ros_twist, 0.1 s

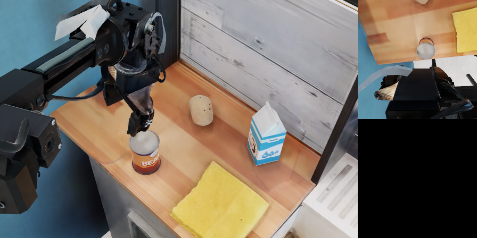R 259 149 128, -6 13 -99, -18 -98 -11, 53. Camera 22 -177 600, 45 43 -78, 69 -72 0

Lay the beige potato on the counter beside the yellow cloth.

twist: {linear: {x: 0.161, y: -0.010, z: -0.002}, angular: {x: -0.04, y: -0.15, z: 1.44}}
gripper: {position: 0.053}
